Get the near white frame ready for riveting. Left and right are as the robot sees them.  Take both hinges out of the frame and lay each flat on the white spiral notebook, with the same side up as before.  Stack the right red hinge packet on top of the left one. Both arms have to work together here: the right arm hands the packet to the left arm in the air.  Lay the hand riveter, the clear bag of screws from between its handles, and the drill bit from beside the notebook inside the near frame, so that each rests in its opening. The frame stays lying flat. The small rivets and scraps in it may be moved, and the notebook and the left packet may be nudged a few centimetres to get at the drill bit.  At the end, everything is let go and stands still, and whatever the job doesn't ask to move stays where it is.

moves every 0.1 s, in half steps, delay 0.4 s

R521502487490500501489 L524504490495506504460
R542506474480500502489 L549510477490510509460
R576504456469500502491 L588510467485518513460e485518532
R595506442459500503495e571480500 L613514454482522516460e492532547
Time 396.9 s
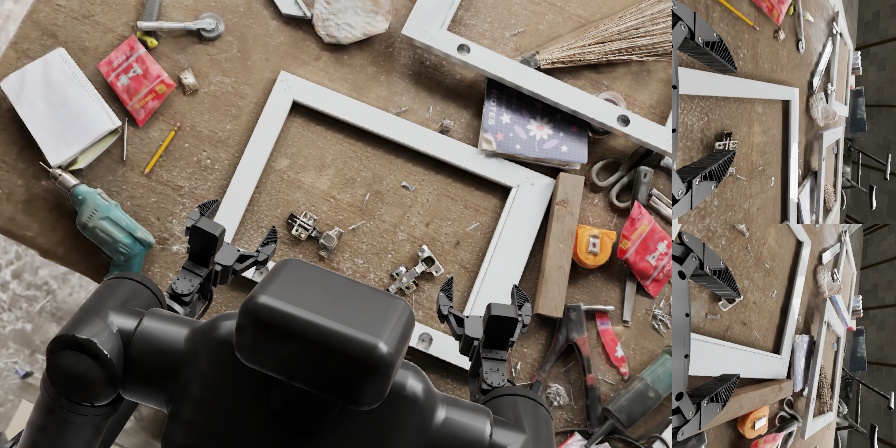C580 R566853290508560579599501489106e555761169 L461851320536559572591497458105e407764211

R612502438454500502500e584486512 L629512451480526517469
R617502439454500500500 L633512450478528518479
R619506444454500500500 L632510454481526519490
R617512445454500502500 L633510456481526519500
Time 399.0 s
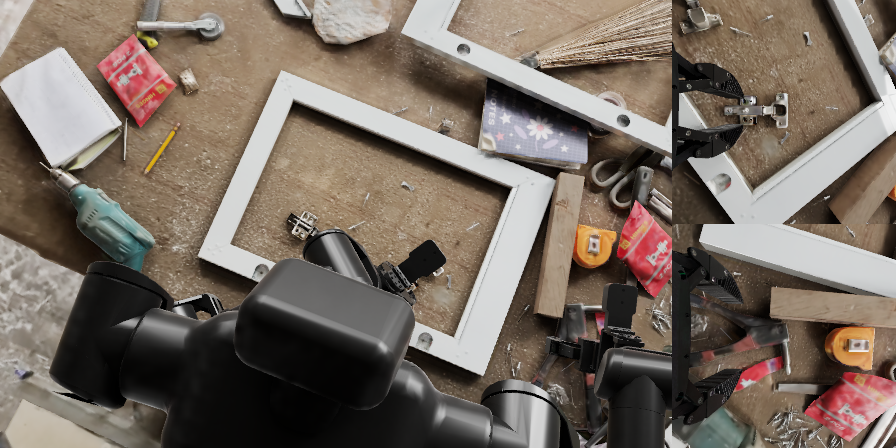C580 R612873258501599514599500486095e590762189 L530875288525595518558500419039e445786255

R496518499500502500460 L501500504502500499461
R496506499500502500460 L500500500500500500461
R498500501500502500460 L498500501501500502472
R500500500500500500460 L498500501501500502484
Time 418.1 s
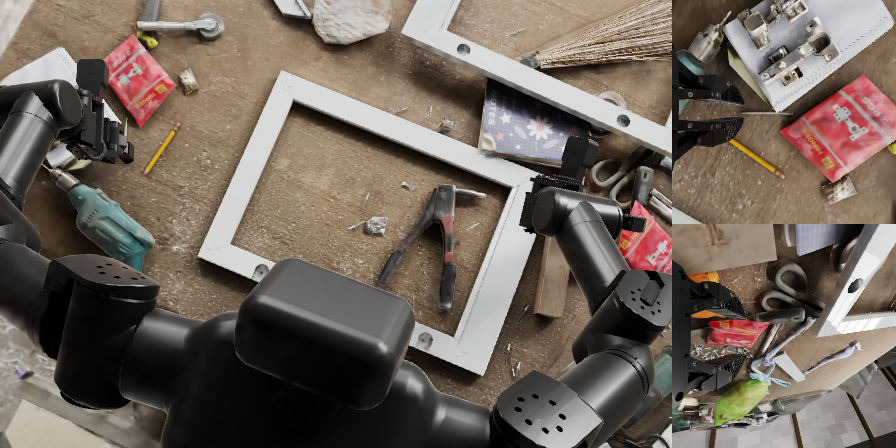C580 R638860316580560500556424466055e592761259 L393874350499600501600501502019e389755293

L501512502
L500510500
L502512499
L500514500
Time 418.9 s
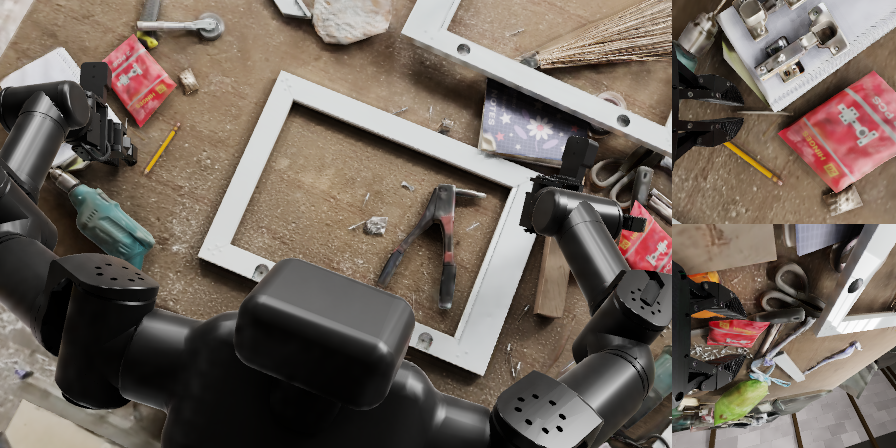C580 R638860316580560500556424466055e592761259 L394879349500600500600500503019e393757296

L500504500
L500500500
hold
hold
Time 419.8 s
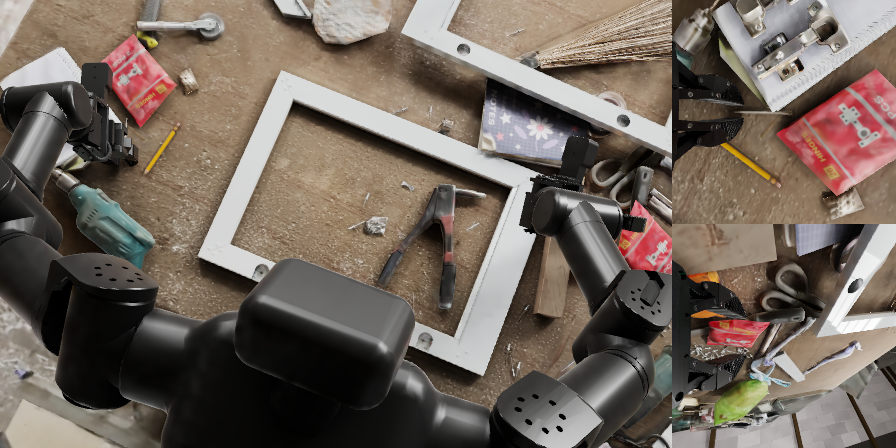C580 R638860316580560500556424466055e592761259 L393879350500600500600500503019e394758296

hold
hold
R514516498502498499500 L500494487500512500496
R525532494503496497500 L501488477500524500496
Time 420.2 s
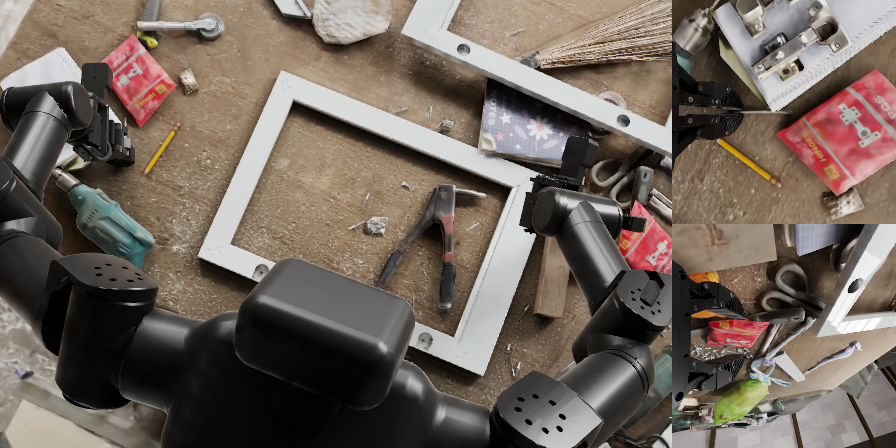C580 R638860316580560500556424466055e591761259 L393879350500600500600500503005e392757295

R532534489 L500466468500526500496
R530534488 L501446466500522500496
R532526494 L543442469500510500496
R532522496 L587446469500500500496
R515514501499500498460 L625468471499496498496
R497510503499500498460 L627484475499494498496
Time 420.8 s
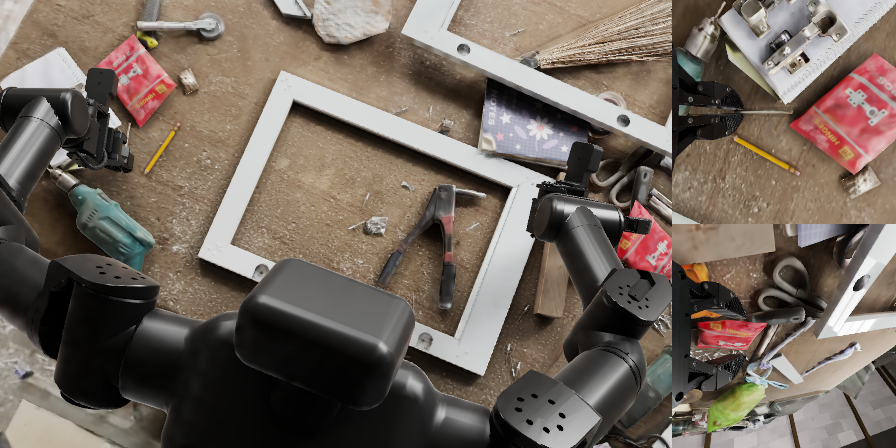C580 R643866315581559503556425466055e587763261 L394873345500600500599500488005e386754291

R487512506500500500460 L637496476501494496496
R489510504500500500471 L634498479501494497496e542560482
R494506502500500500482 L635500477499494498496e553566483
R496504501500500500484 L638500478499494498496
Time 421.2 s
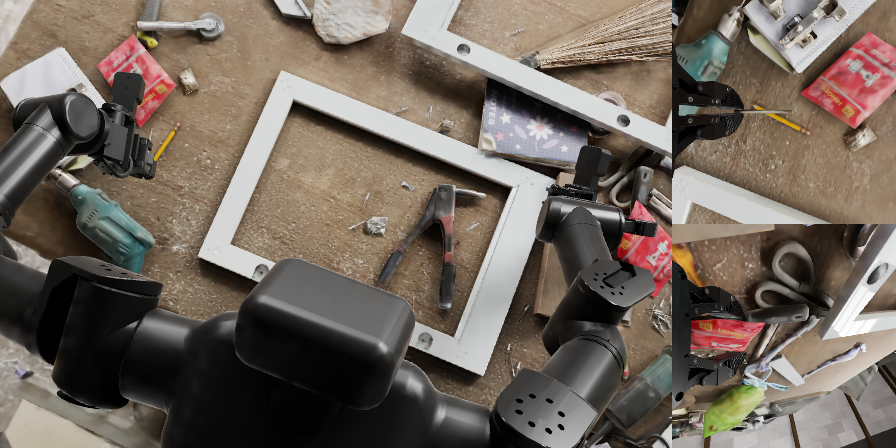C580 R646870316581558502556424466028e581765265 L415865339499600499600501491005e384754286

R496504501501500502484 L637498480501494497496
R496504501501500502485 L639498480501494497496
R496504499 L636502478499494498496
R496504499 L638506478499494498496
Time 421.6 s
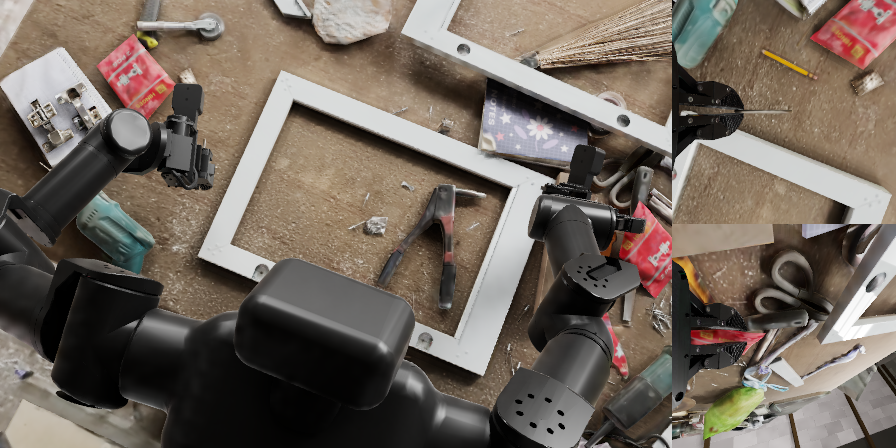C580 R645871316582558502555423466016e578766266 L441865334498600499600502496005e394765283

R496504499 L625524482501494497496
R496504501 L616540481499494498496
R498502501 L572550487
R497502499 L539552496
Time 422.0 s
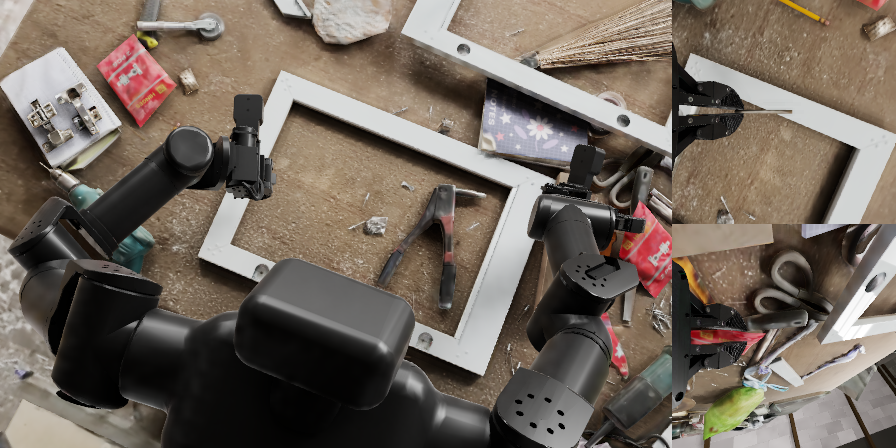C580 R646871316582558502555424466015e577766267 L468866330499600500600501501005e408775282

L505542503
L502528499
L499514503503500501518
L499504503503500501518
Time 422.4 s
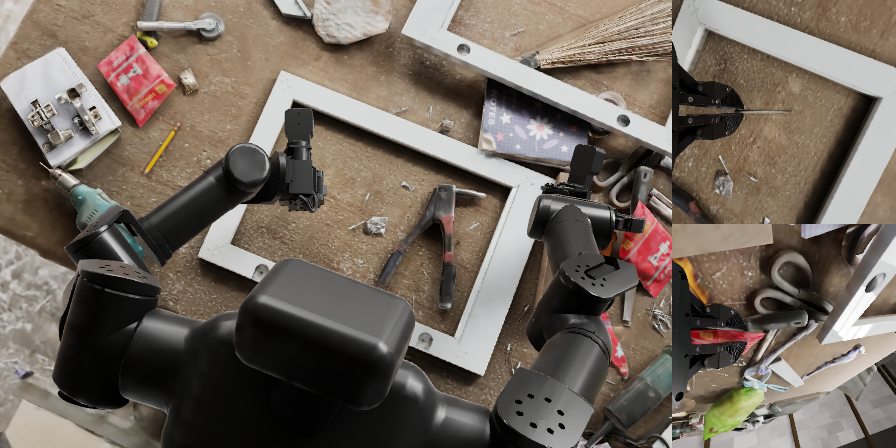C580 R645871316581558502555424466015e577766267 L485875327500600499600500503005e422780283

L503500501500500500515
L502500499500500500506
hold
hold
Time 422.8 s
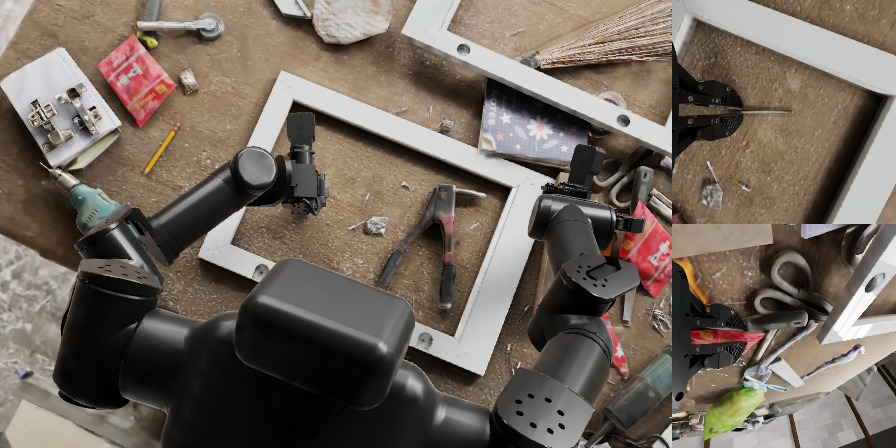C580 R645871316581558502555424466015e578766266 L485879327499600500600501504016e424780283

hold
hold
hold
hold
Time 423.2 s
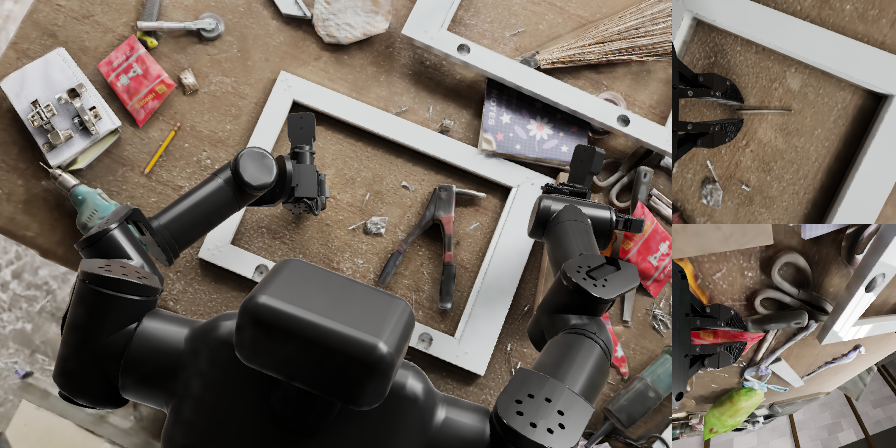C580 R645871316581558502555424466015e581765265 L485879327499600500600501504022e423780283

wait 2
R500480500 L500472500
R500458500 L500446500
R507428502 L504408501501496489500
R510408505 L507382496499494479500
R480396509506480498488 L514402491502486461540
R448390509507462496490 L520432485502480447540
R413428497507446496491 L513466475498478444538
R399464493510438497491e542480417 L511482475500478443520
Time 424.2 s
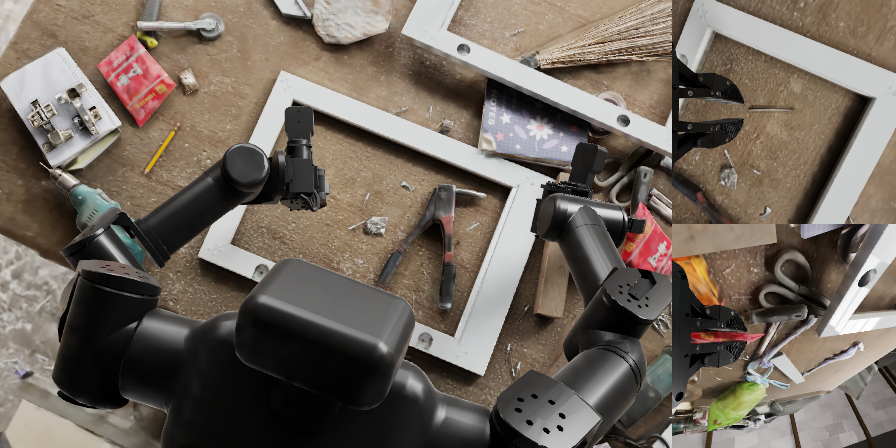C580 R643860315580559501556424467010e593760257 L486862326506600499600494505022e416779279

R391492481508438498492e526490426 L508492474499478446509
R394500480507440496492 L506494475499478446500
R394502484507438496492 L509494476499476446500
R395504482507438496492 L506498473497478446500
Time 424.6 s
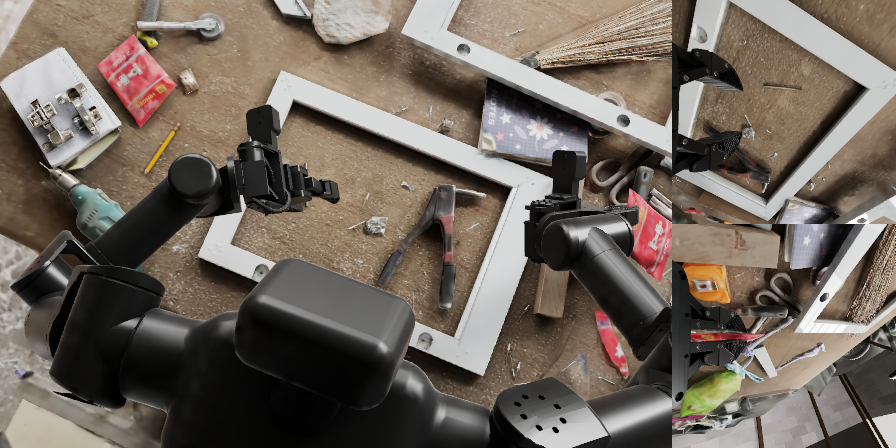C580 R627845317575556534564425483009e607752243 L492851323547588504586453519067e403777267

R397504481509440495492 L508496474497480446500
R397506481507440496492 L507498477498480448500
R397506481507438496492e504496467 L505502482498484463500
R400504484509440495492e503498472 L501506485496488476500
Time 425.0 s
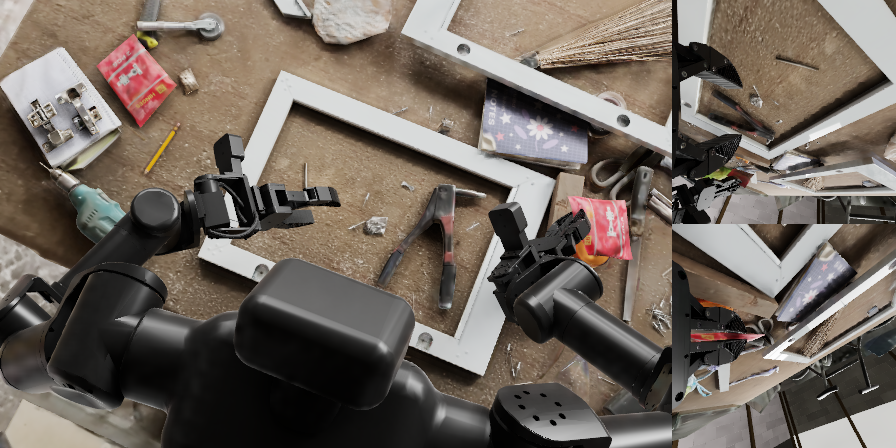C580 R604845316553551567564424508008e611750232 L497848319578561515555422530069e397774255

R403506481509442495492 L502500493498494486500
R402506484509440495492 L501504496
R405504487509440495492
R406502491511440494492
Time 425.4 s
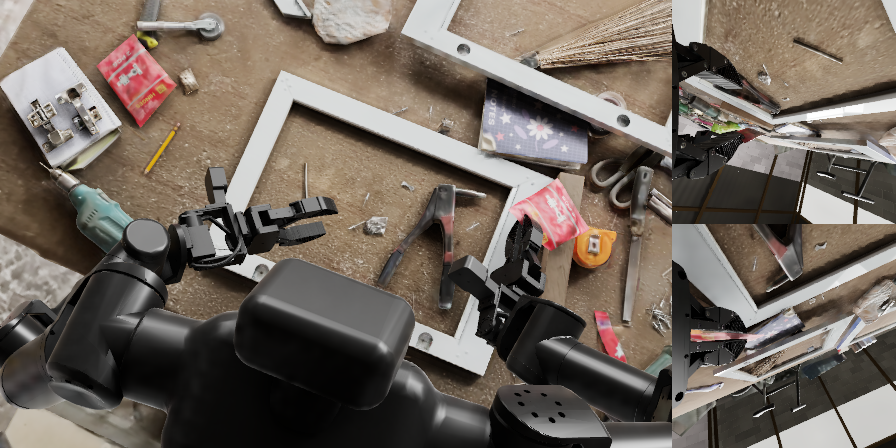C580 R579845314518546587554421530008e612749228 L498846316590535525526410535069e398775250

R403502492511440494492
R403502494511438494492
R402500496513438496492e488514529
R405502498513440496492e484518535
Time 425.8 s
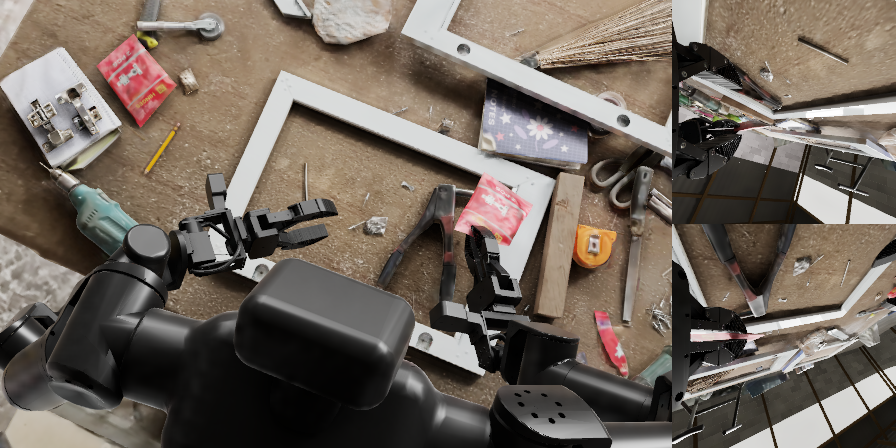C580 R556846310478540589535418546008e611750228 L499847315591534525524410536069e398775249

R409504498511444496492
R409502498511444496493
R434500505509456495493
R456500506507468496493
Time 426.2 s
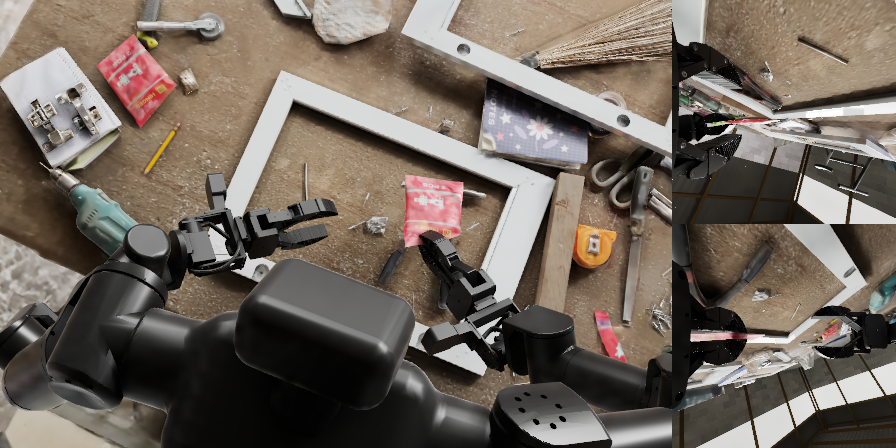C580 R532847306441535572511415551008e609752235 L498847315591534525524410536069e398775249

R484500508506486498493
R501500508
R508500504
R508500504
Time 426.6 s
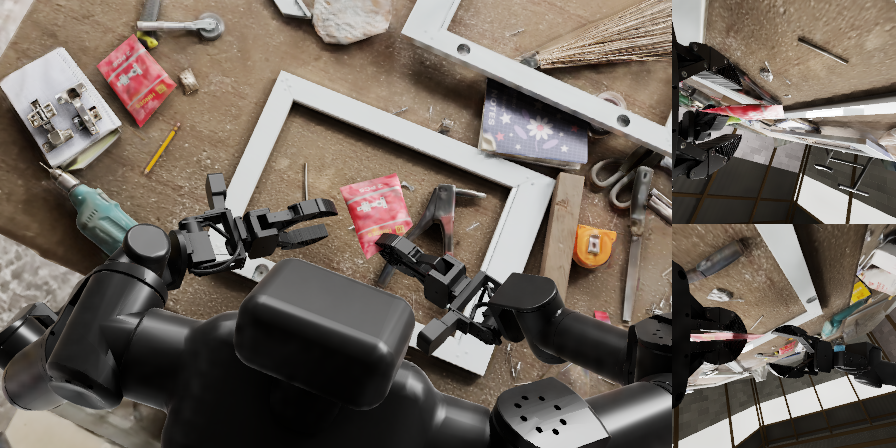C580 R516848304421533551494412548008e605755243 L498847315591534525524410536069e398775249

R506498504
R506498504
R505500503
R505498503
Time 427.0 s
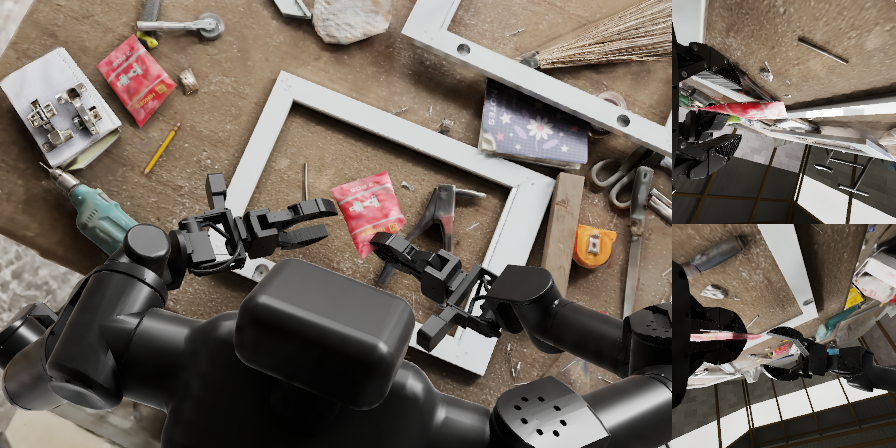C580 R515848305420533550493412547008e604756246 L498847315591534525524410536069e398775249

R503500503
hold
hold
hold
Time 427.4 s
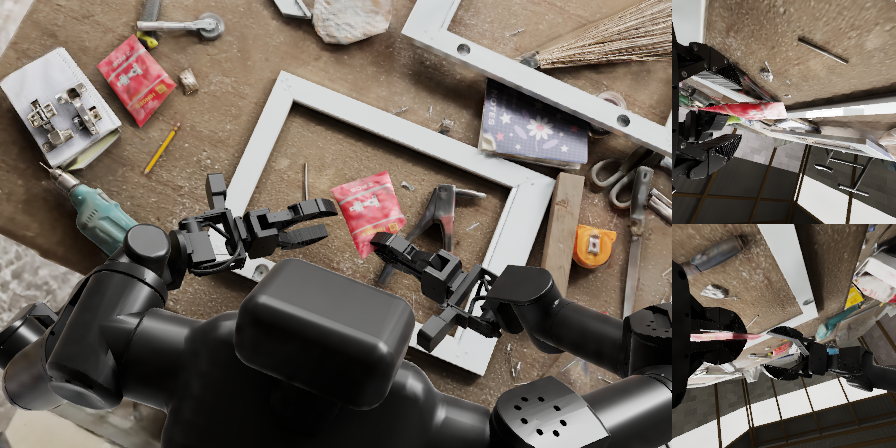C580 R516848305420533550493412546008e604756246 L498847315591534525524410536069e398775249

hold
L514512504496498495500
L530524509492496488500
L539526510492498490500
L540522512
L540514512499500498460
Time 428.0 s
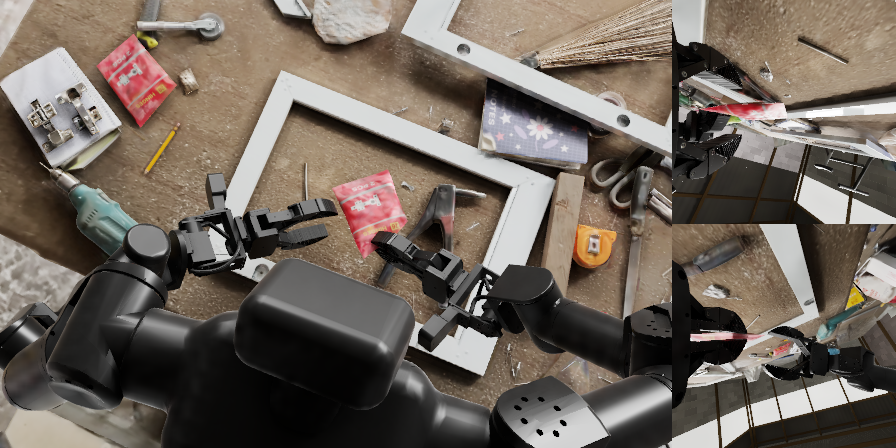C580 R516848305420533550493412546008e604755246 L499848315591533525522410537069e400776250

L538510513499500498460
L521506508500500500460
L506502504500500500460
L498502501501500502470
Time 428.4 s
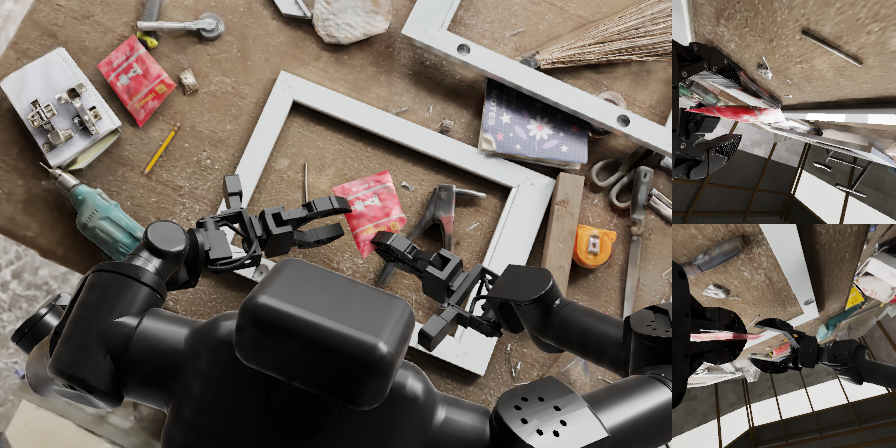C580 R516848305420533550493412546008e604755246 L508852317592529525518410540061e407780254

L500500500500500500483
L501500502500500500483
L500500500500500500483
R502500499500500500529
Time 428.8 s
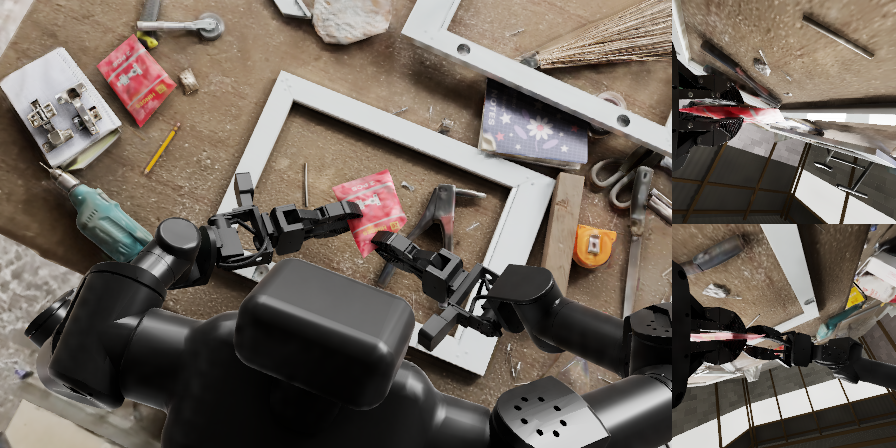C580 R516847305420532551493411546008e604755246 L510853318592529525517410541018e409781255

R502500499500500500529
R499500498500500500524
R500500500500500500509
hold
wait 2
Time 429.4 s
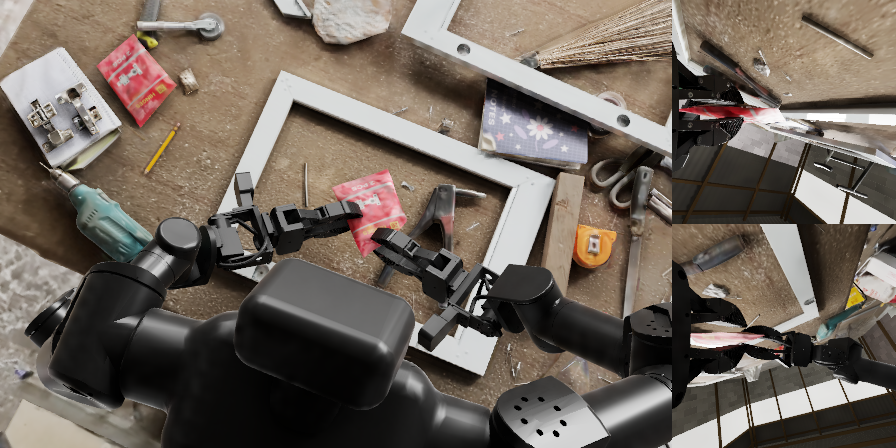C580 R516847305420532551493411546033e604755246 L510853318592529525518410541017e409781256

hold
R521492487
R540484474
R562476463 L477500518499488503490
R567466459 L452500535500476506490
R572452457 L415504555501460510490
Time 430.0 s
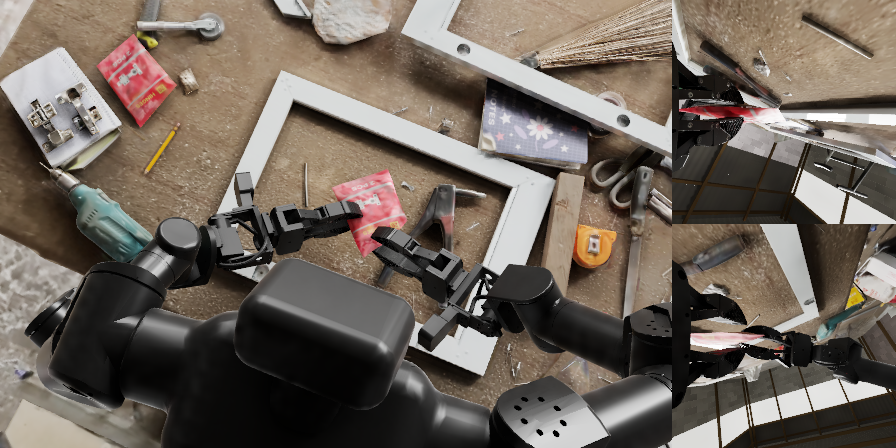C580 R517847304420532550493411546034e606754244 L510853318592529525518410541017e409781255

R572440457 L394504568499448511490
R556448467 L383504574499444511490
R541462478 L383502572500444513490
R520478489 L379502575500442513490
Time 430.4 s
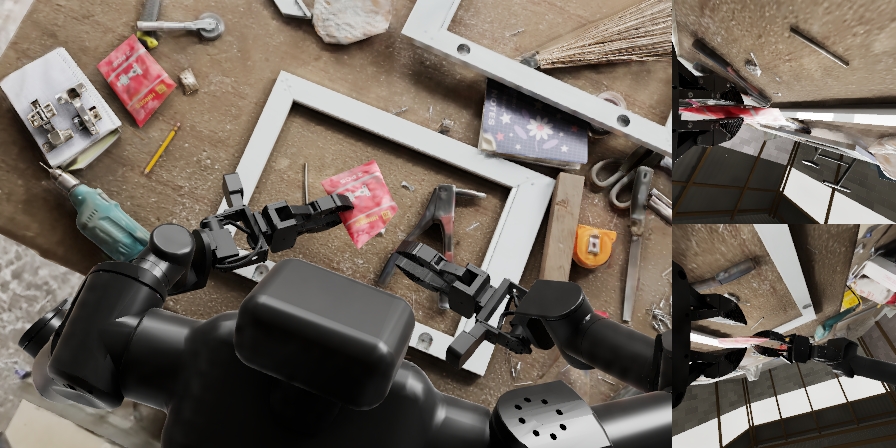C580 R530840296420533550493412546034e612746237 L501853325586533539514411543017e408780249

R508492498 L380500577500442513490
L380502577500444513490
L380500577502444512490
L382500577502444512490e533514510
